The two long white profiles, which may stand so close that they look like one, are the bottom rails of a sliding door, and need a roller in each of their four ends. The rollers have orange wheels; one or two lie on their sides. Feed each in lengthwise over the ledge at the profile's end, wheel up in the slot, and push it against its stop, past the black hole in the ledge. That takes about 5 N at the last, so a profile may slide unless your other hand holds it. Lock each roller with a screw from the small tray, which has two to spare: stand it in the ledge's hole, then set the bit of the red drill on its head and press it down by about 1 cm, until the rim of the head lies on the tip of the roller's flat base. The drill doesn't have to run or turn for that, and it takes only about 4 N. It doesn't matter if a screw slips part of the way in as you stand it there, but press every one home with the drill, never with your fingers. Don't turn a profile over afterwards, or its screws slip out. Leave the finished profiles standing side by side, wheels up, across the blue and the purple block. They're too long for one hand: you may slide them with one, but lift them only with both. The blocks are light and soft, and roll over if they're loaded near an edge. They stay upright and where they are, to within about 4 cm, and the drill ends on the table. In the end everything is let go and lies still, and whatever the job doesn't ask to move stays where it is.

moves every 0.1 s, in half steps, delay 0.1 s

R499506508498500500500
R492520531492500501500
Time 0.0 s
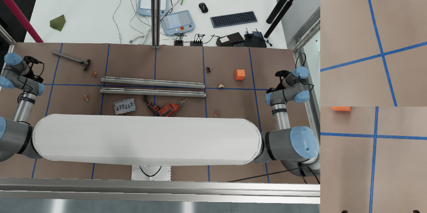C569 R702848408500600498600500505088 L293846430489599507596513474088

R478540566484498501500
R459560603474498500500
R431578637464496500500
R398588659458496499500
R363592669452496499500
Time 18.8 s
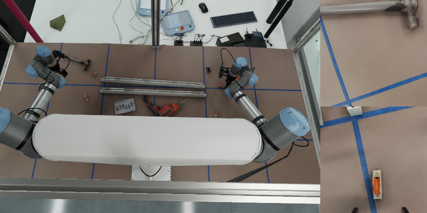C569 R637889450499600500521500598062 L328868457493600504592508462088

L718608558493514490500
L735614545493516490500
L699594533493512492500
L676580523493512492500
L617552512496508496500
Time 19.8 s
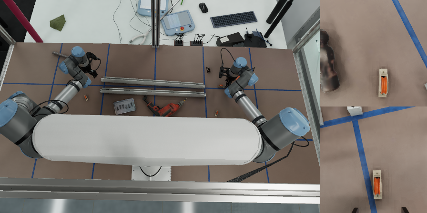C569 R637889450499600500521500598062 L371890467500600500588500452088

L504502500
L504502500
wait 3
R498508500500500500466 L502506500500500500460
R498514498502500498466 L502512500500502500460
R496518498502498498466 L502516502500502500460
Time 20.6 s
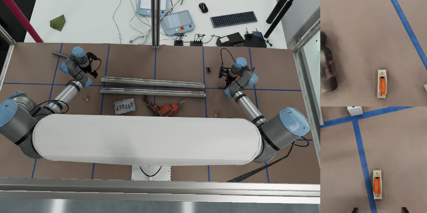C569 R637890450499600500521500598062 L372890467500600500588500452088

R496522498 L500518502
R498522498500498500475 L500518500500504500460
R498522498500498500491 L500518500500504500471
R500518498 L500516500500504500480
R498516500 L500514500500502500481
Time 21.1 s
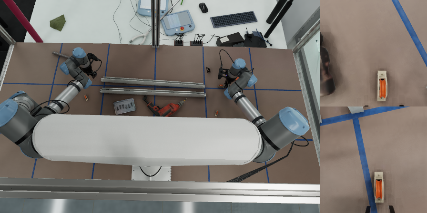C569 R637893450500600500520500598028 L372893467500600500587500451040

R498514500 L500514500500502500495
R498514502 L500512500
R498512502 L500512500
R498512502 L500510500
R498510502 L500510500
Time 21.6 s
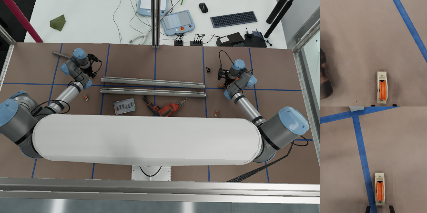C569 R636895450500600500520500598028 L372895467500600500587500450028

R498510502 L500508500
R500508502 L500508500
R500508502 L500506502
R500508502 L500506502
R500508502 L500508502
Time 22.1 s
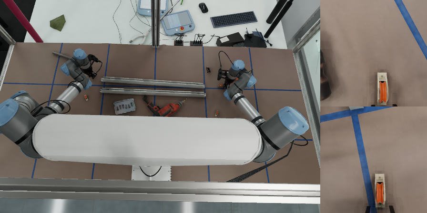C569 R636896450500600500520500598028 L372896467500600500587500450028

R500508502 L500508500
R500508502 L500508500
R500508502 L500508500
R498508502 L500508500
R498508502 L500508500
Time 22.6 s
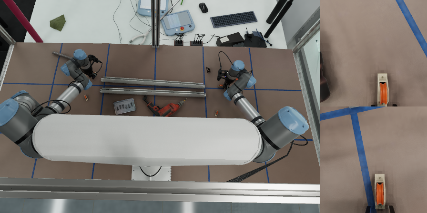C569 R636897450500600500520500598028 L372898467500600500587500450028

R498506502 L500506500
R500506502
R500504502
hold
hold
